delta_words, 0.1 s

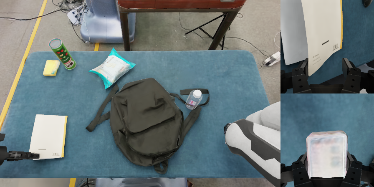R 394 731 123, 0 100 0, -97 0 26, 53. L -483 789 41, 62 79 2, 79 -62 2, 50. Camera 867, -1 92 40, 100 1 0

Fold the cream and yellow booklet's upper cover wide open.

R right 1 up 1 away 3 tipaway 0 close 40 L left 2 down 3 tipaway 0 close 1
